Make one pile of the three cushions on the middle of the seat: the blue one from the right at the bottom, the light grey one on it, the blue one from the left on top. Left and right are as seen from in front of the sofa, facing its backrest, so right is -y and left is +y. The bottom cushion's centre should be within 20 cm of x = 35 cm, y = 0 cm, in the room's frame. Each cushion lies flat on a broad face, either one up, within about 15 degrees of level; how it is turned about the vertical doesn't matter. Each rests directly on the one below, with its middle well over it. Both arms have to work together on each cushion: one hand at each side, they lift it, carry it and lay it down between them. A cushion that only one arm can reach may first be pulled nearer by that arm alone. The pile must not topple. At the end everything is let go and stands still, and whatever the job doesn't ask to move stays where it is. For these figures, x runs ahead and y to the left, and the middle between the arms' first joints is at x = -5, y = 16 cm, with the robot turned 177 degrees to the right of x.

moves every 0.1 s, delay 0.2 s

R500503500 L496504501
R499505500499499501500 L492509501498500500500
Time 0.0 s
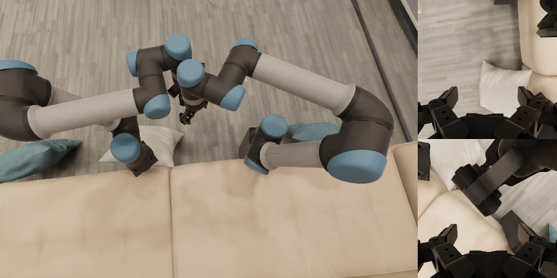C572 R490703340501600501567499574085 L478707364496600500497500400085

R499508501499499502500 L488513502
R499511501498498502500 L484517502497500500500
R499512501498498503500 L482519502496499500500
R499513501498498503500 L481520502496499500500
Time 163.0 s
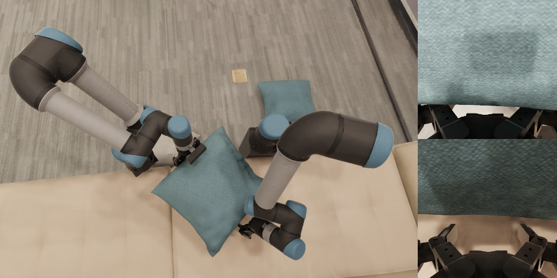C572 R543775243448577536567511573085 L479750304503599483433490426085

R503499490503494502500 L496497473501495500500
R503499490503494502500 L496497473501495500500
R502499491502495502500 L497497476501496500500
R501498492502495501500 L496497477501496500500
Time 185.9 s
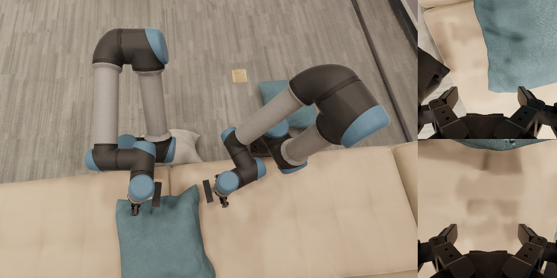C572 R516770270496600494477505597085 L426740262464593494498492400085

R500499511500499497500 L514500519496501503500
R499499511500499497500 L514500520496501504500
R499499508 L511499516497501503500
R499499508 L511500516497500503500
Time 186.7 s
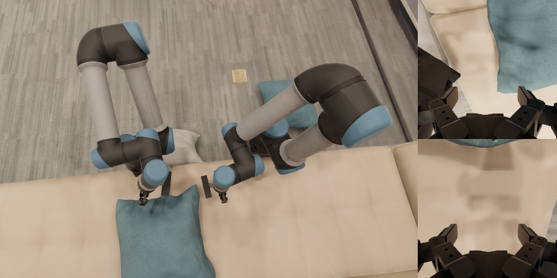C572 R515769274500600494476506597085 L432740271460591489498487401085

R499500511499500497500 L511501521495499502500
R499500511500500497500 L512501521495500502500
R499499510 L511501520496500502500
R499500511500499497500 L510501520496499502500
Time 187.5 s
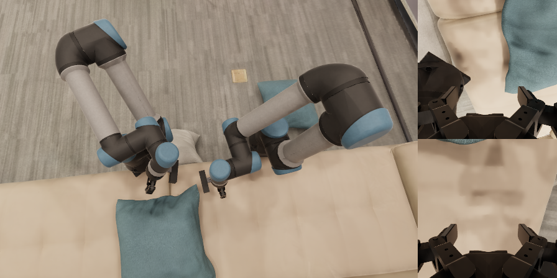C572 R515769280505600493476508597085 L438741281457588481499479402085

R498500512499500497500 L508501522495498501500
R498500512499500497500 L508502522495499501500
R498500510 L507501518496499501500
R498500510499500497500 L506502518495499501500
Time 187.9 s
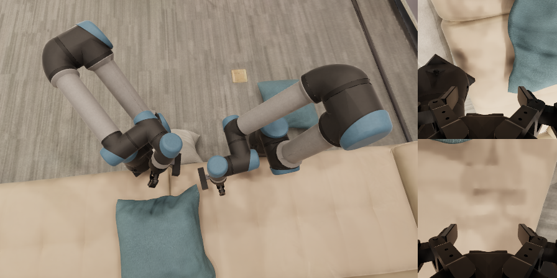C572 R514769282507599492476510597085 L440741287456587476501474403085

R498501510 L505501519495498500500
R498501511498500497500 L505501520495498500500
R497501512498500497500 L505502521495497500500
R497501513498500497500 L505502522495497500500
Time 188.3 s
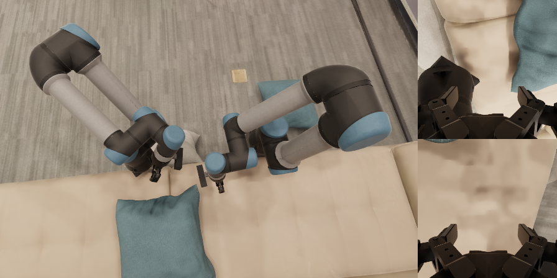C572 R514769285509599491476511596085 L441742291456586473502471404085

R497501513498500497500 L505502523495497500500
R497502513498500497500 L505502523494497500500
R497501510 L504501518495498500500
R497502511498500498500 L503502518495498499500
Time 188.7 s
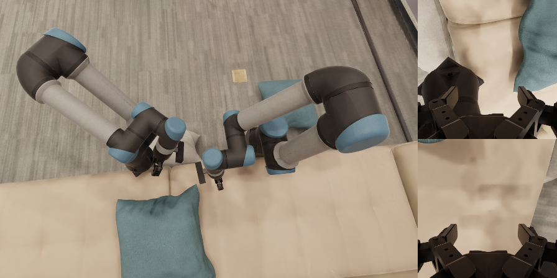C572 R513769288512599489477513596085 L442743297457584468505467406085

R497502511498500498500 L502502518496497499500
R496503512498500497500 L502503520496497498500
R496503513498500497500 L501504521496497498500
R496503513497500497500 L501504523495497498500
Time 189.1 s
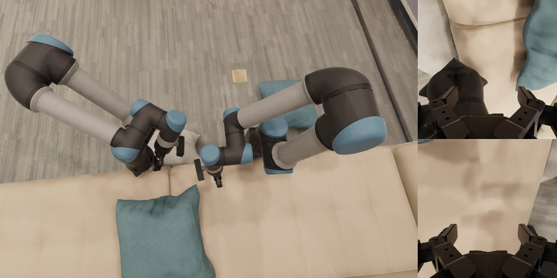C572 R513770291513598487477515596085 L442744302458583464506463407085

R496503514497500497500 L500505523495497499500
R496503514497501497500 L500505524495496499500
R496503513497501497500 L500505521496497499500
R496504513497501497500 L500505521496497498500
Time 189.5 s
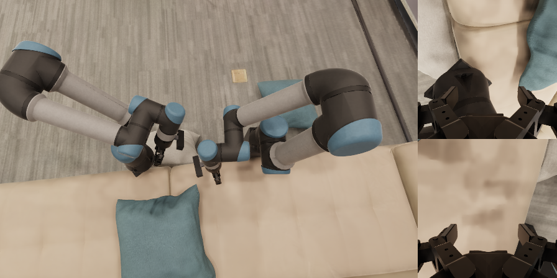C572 R512770294516598485477518596085 L442745307460582459508459409085

R496504513497501497500 L499505521496497498500
R496505513497501497500 L498505521496497498500
R495505514497501497500 L497505522496496498500
R495505514496501497500 L496506522496496498500
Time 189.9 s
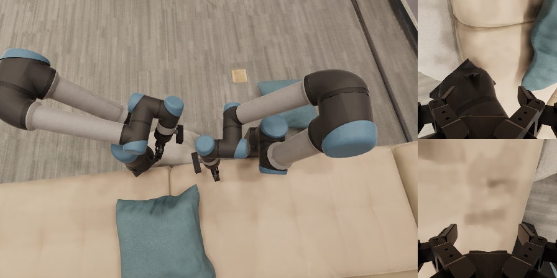C572 R511771297517597483478521595085 L441747312462581455510456411085

R495505514496501498500 L496506522496496498500
R495505514496501498500 L496506523496496497500
R495505514496501498500 L496506523496497497500
R496504511497500498500 L498504518497498498500
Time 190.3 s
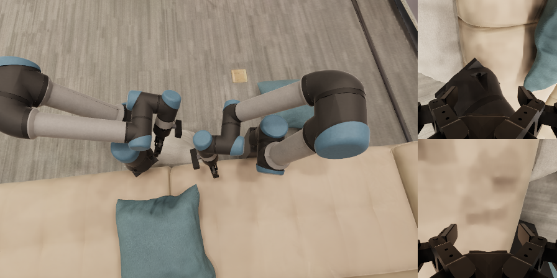C572 R510772300519596480480524595085 L440749317465580451513452413085

R496505511497501498500 L497505517497498498500
R496506511497501498500 L496505517497497498500
R495506513496501498500 L495506519497497497500
R495507514496501498500 L494507520497497497500
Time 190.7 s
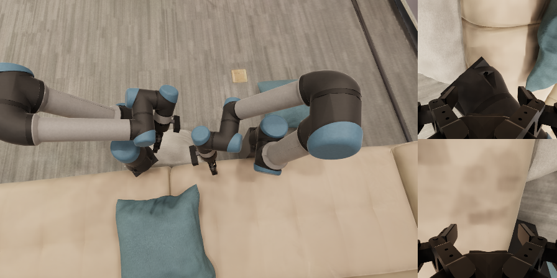C572 R509773303520595477480527594085 L439750321467579448513450415085

R495507514495501498500 L493507521497497497500
R494507515495501498500 L493507521497497496500
R494507515495502498500 L492508521497497496500
R494507515495502499500 L492508522497496496500
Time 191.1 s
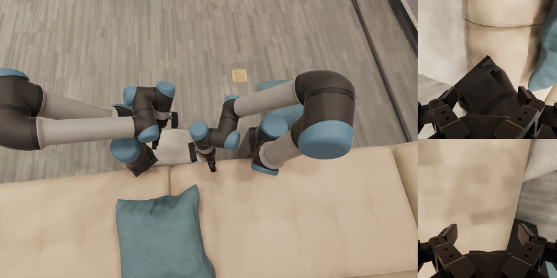C572 R508774306521594473482531593085 L436752326470578445515447417085

R495505512497501499500 L495506518498497497500
R495506512497501499500 L494506517498497497500
R495507512496501499500 L493507517498497497500
R494508513496502499500 L492508518497497497500
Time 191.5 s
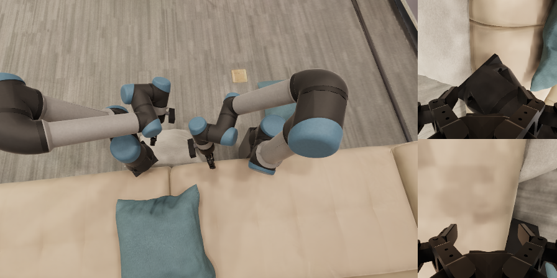C572 R507776310522593470483534592085 L434754330474577442516444419085

R494509514495502500500 L491509519497497496500
R493509515495502500500 L490509519497497496500
R494509515495502500500 L490509519497497496500
R494509515495502499500 L489509520497497496500
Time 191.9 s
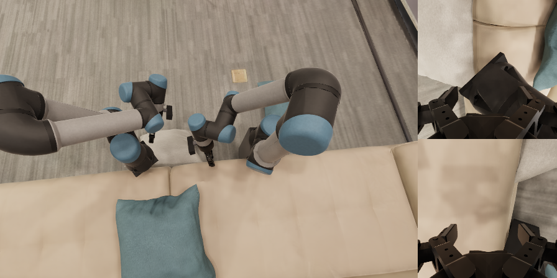C572 R506778313522591466485538591085 L431756334477576439516442420085

R495510515495502499500 L489510520497497496500
R495508512496502499500 L492508517498498497500
R495508512496502500500 L491508516498498497500
R495509512496502500500 L491509515499498497500
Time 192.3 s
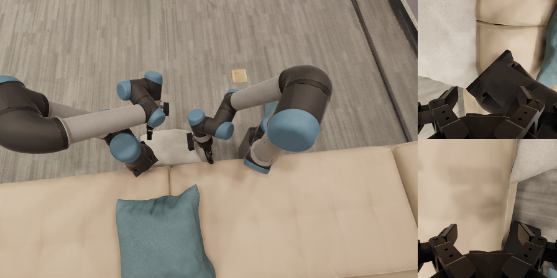C572 R505780316522590462486541590085 L428759338481575437517439423085

R495510513496502501500 L489510516499498496500
R495511514496502501500 L488511516498498496500
R495511515495502501500 L487512517498497496500
R496511515495503501500 L487512517498497496500
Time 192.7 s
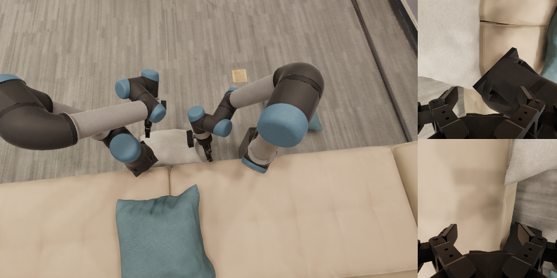C572 R504782319521589459488544589085 L426761341484574435516437424085

R496512514495503500500 L487512517498497496500
R496512514495503500500 L487512517498497496500
R497510511496502500500 L490510514499498496500
R497510511496502501500 L489511514499498496500
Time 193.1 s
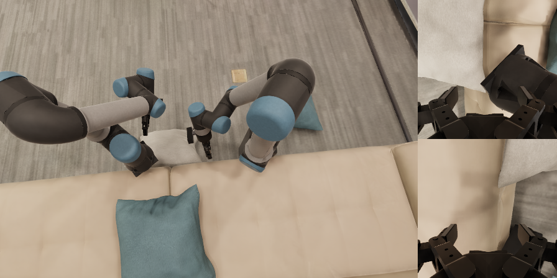C572 R503785322520587455489548587085 L422764344488573433516435426085

R497510512496502501500 L489512513499498496500
R497511512496502502500 L487513513499498496500
R497512513496503502500 L486514513498498496500
R497513513496503502500 L486514513498498496500
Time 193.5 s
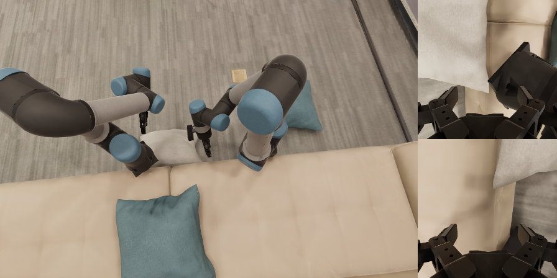C572 R503787325518586452490551586085 L419767347491573432516433427085

R497513513496503501500 L485515514498498496500
R497514513495503501500 L485515514498498496500
R498514513495503501500 L485516514499497496500
R498511511496502501500 L488513512499498497500
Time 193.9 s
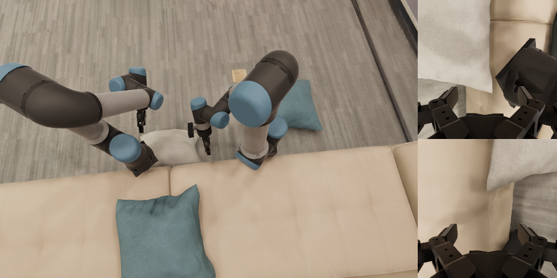C572 R502790328516584448492553584085 L415770349495571430515431429085

R498511511496503502500 L488513511499498497500
R498511511497503502500 L488514510499498496500
R497513511497503502500 L487515510499498496500
R498514511496503502500 L486517510499498496500
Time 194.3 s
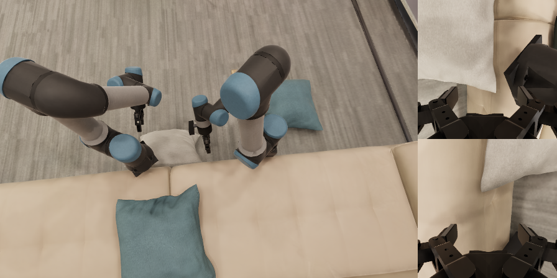C572 R502792331513582445493556582085 L412773351498570429514430430085

R498514511496503502500 L486518510499498496500
R499515512496503503500 L485518510499498496500
R498515512496504503500 L485518510499497496500
R498515513496504503500 L485518510499497496500
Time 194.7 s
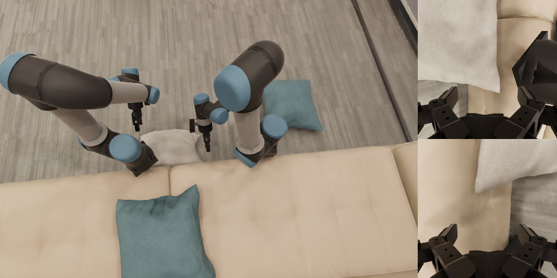C572 R502795333511581442494558581085 L409777353502569428513428431085

R499512510497503502500 L488515509500498497500
R499512509497503502500 L488515508500498497500
R499512509497503502500 L488516507500498497500
R499513510497503502500 L487518507500498496500
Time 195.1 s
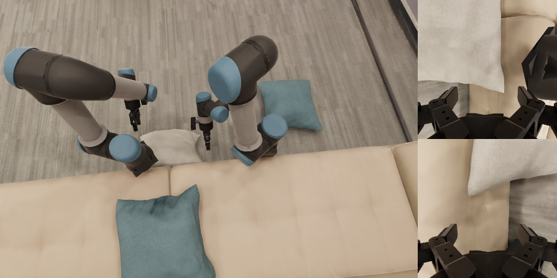C572 R501798336507580440495561579085 L405781354506568427512427432085

R499514510497503503500 L486519507499498496500
R499514511497504503500 L486520507499498496500
R499515511497504503500 L485520507499498496500
R499515511497504503500 L485521507500498496500
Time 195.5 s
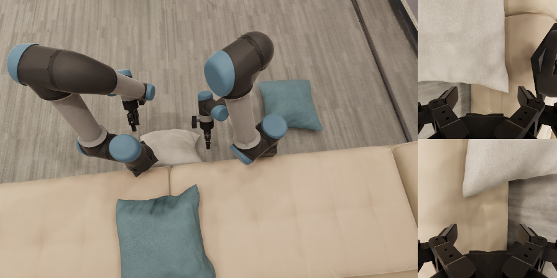C572 R501801338504578438495562578085 L402785355509568427511426433085

R499515511496504503500 L485521507500498496500
R499512509497503503500 L488517507500498497500
R499512509497503503500 L488517506500498497500
R500512510497503503500 L488518506500498497500
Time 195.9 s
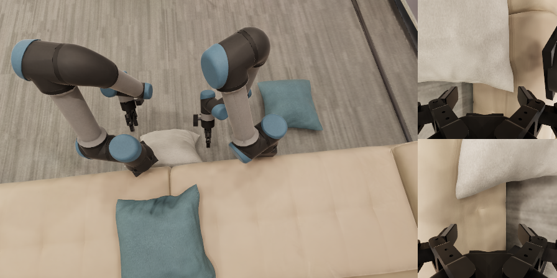C572 R501805340500576436496564576085 L399789356513567427510426434085

R500513510497503503500 L488519505500498497500
R500514511497504503500 L487521505500498496500
R500515511497504503500 L487522505500498496500
R499515511498504503500 L486522505500498496500
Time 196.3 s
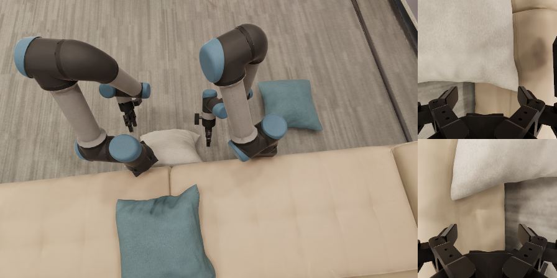C572 R501807342496575434497566575085 L396793356516566427509425434085

R499515511498504504500 L486522505500498496500
R499515511498504504500 L486522505500498496500
R500512509498503503500 L488518505500498497500
R500513509498503503500 L488518504500498497500
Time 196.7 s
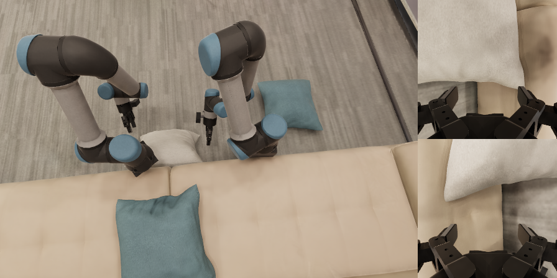C572 R501810345492573433497567574085 L393798357519565427508424435085

R500513509497503503500 L488519504500498498500
R500514509497504503500 L488520504500498497500
R500514510497504503500 L487522504500498497500
R500515510497504503500 L487523504501498497500
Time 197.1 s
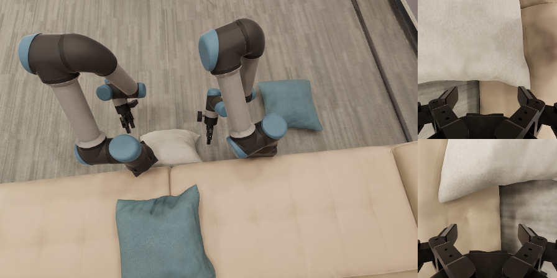C572 R502813347488572431497569573085 L390802357522564427507424435085

R500515511498504504500 L486523504501498497500
R500515511498504504500 L486523504501497497500
R500515511498505504500 L486523504500497497500
R500512509498504503500 L489519503500498497500
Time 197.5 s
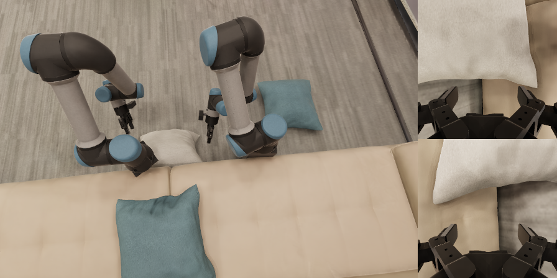C572 R502816349484570430498570571085 L387807358525564427506424435085

R500513508498504503500 L489519503500498497500
R501513508498504503500 L489520503501498497500
R501514509498504503500 L488521503501498497500
R501515510498504504500 L487523503501498497500
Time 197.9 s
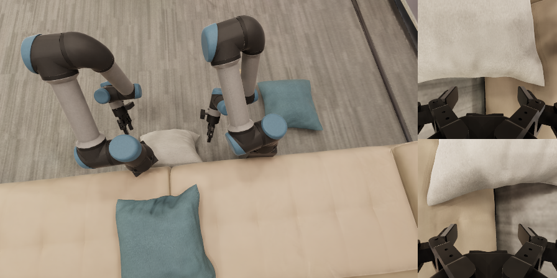C572 R502819351479568430498571570085 L385811358528563428505424436085

R501515510498504504500 L487523502501498497500
R501515510498504504500 L486524502501498497500
R500515510497504504500 L486524502501498497500
R500515510497504504500 L486524502500498497500
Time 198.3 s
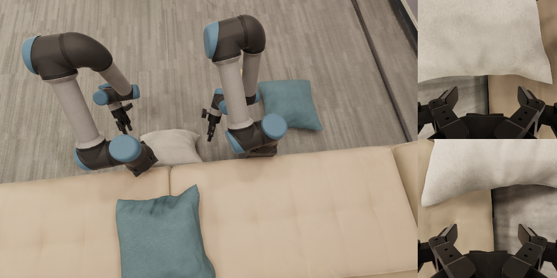C572 R502822353475566430498572569085 L382816358531562429504424435085

R500513508498504503500 L489520502500498497500
R500512507498503503500 L489519502500498498500
R501511507499503503500 L490518502501498498500
R501511507499503503500 L490517502
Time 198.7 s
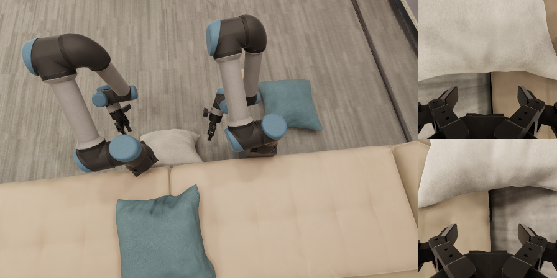C572 R502825355471564429498574568085 L379820358534562429503424435085

R501511507499503502500 L491517502501499498500
R501511506499503502500 L491516502
R500510506499503502500 L492515502500499498500
R500509505499503502500 L492514502
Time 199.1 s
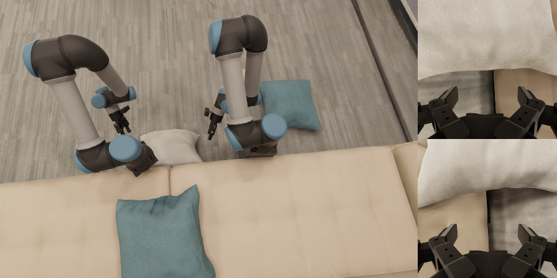C572 R502828357467563429498574567085 L377824358536561430503424435085

R500508505499502502500 L493513502500499498500
R500508505499502502500 L493512502
R500507504 L494511502
R500507504 L494510502501499499500
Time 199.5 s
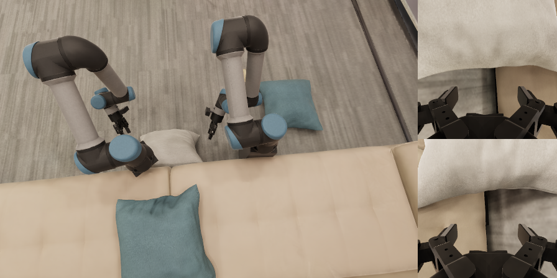C572 R503829358465562430499575567085 L375826358538561430502424435085

R500506503499502501500 L495509502
R500505503 L495509501
R501505502 L496508501
R501505502 L496508501500499499500
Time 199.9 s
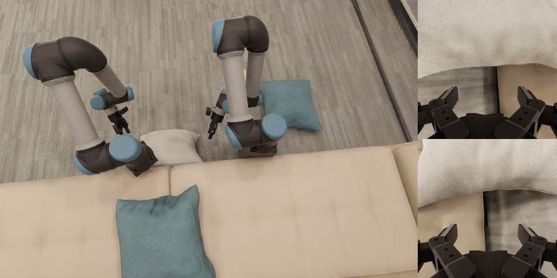C572 R503831359463561430499575566085 L374828358539561431502424435085

R500505502499501501500 L496507502
R500504502 L497507502
R500504502 L497507502
R500504502 L497507502
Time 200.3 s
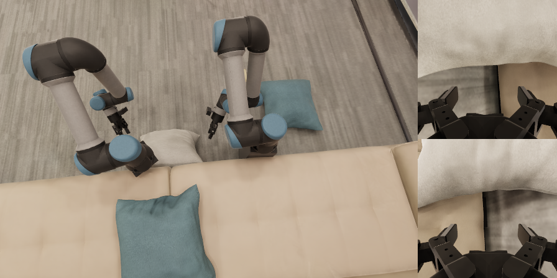C572 R503831359463561430499575566085 L374829358540561431502424435085

R500504502499501501500 L497506501
R500504502 L497506501
R500504501 L497506501500500499500
R500504501 L497506501
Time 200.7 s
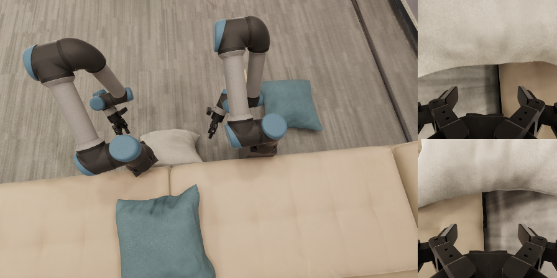C572 R503832360462560430499576565085 L373830358540560431502424435085

R500504501 L497507501
R500504501500501501500 L497507501
R500503501 L498506501
R500503501 L498505501
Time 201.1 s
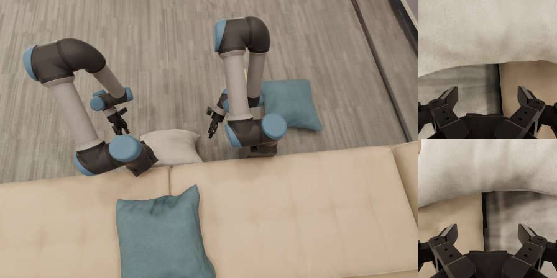C572 R503832360461560430499576565085 L373831358541560431502424435085

R500502501 L498504501
R500502500 L498503501
L499503501
L499502501
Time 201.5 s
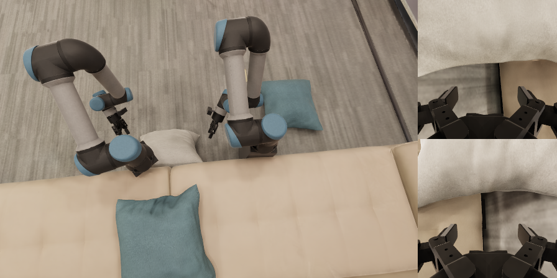C572 R503833360460559430498576565085 L372832358541560431501424435085

hold
hold
hold
hold
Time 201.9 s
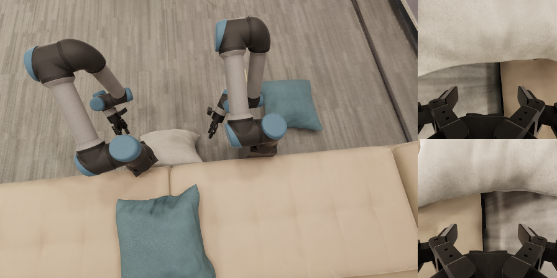C572 R503833360460559430498576565085 L372833359541560431501424435085

hold
R499504496 L502503496
R497508492 L503507492
R495511488 L504510488
R494514485 L506512484
R493515483 L506514482500499500500
R493516482 L507514481
R493516482 L506514481
